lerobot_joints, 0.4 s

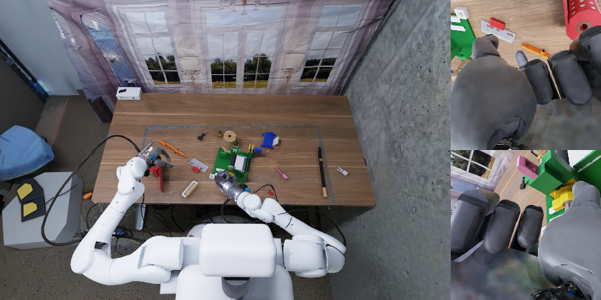R joints -53 -42 -46 -135 -142 35 18, 447 13 89, 94 -18 -28, -20 -98 -3, 53, tips -72 -129 235, -68 -192 235, -26 -135 139, -12 -144 129, 5 -151 122. L joints 75 60 -18 -134 10 43 -45, 449 292 181, -17 -40 -90, 82 45 -36, 32, tips -69 148 218, -70 190 219, -32 147 125, -13 153 117, 9 153 118. Camera -107 31 1335, 48 0 -88, 1 -100 1
{"right_j1.pos": -52.8, "right_j2.pos": -41.7, "right_j3.pos": -46.5, "right_j4.pos": -134.5, "right_j5.pos": -141.8, "right_j6.pos": 35.2, "right_j7.pos": 18.4, "right_grip.pos": 57, "right_thumb_x.pos": -72.0, "right_thumb_y.pos": -129.3, "right_thumb_z.pos": 235.2, "right_index_x.pos": -68.2, "right_index_y.pos": -192.3, "right_index_z.pos": 235.3, "right_middle_x.pos": -26.0, "right_middle_y.pos": -134.9, "right_middle_z.pos": 138.8, "right_ring_x.pos": -11.8, "right_ring_y.pos": -143.6, "right_ring_z.pos": 128.7, "right_little_x.pos": 5.4, "right_little_y.pos": -150.9, "right_little_z.pos": 122.4, "left_j1.pos": 75.2, "left_j2.pos": 60.3, "left_j3.pos": -17.7, "left_j4.pos": -133.9, "left_j5.pos": 9.7, "left_j6.pos": 43.4, "left_j7.pos": -45.2, "left_grip.pos": 34, "left_thumb_x.pos": -69.2, "left_thumb_y.pos": 148.0, "left_thumb_z.pos": 218.4, "left_index_x.pos": -69.5, "left_index_y.pos": 189.5, "left_index_z.pos": 218.6, "left_middle_x.pos": -31.6, "left_middle_y.pos": 146.9, "left_middle_z.pos": 124.8, "left_ring_x.pos": -13.0, "left_ring_y.pos": 153.3, "left_ring_z.pos": 116.9, "left_little_x.pos": 8.7, "left_little_y.pos": 152.7, "left_little_z.pos": 118.4}

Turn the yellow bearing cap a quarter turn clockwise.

{"right_j1.pos": -53.2, "right_j2.pos": -41.8, "right_j3.pos": -47.3, "right_j4.pos": -133.0, "right_j5.pos": -142.8, "right_j6.pos": 33.6, "right_j7.pos": 17.6, "right_grip.pos": 60, "right_thumb_x.pos": -71.9, "right_thumb_y.pos": -129.5, "right_thumb_z.pos": 235.1, "right_index_x.pos": -68.2, "right_index_y.pos": -192.3, "right_index_z.pos": 235.3, "right_middle_x.pos": -26.0, "right_middle_y.pos": -134.9, "right_middle_z.pos": 138.8, "right_ring_x.pos": -11.8, "right_ring_y.pos": -143.6, "right_ring_z.pos": 128.7, "right_little_x.pos": 5.4, "right_little_y.pos": -150.9, "right_little_z.pos": 122.4, "left_j1.pos": 75.2, "left_j2.pos": 60.3, "left_j3.pos": -17.7, "left_j4.pos": -133.9, "left_j5.pos": 9.7, "left_j6.pos": 43.4, "left_j7.pos": -45.2, "left_grip.pos": 33, "left_thumb_x.pos": -69.3, "left_thumb_y.pos": 147.9, "left_thumb_z.pos": 218.4, "left_index_x.pos": -69.6, "left_index_y.pos": 189.8, "left_index_z.pos": 218.6, "left_middle_x.pos": -31.6, "left_middle_y.pos": 146.9, "left_middle_z.pos": 124.8, "left_ring_x.pos": -13.0, "left_ring_y.pos": 153.3, "left_ring_z.pos": 116.9, "left_little_x.pos": 8.7, "left_little_y.pos": 152.7, "left_little_z.pos": 118.4}
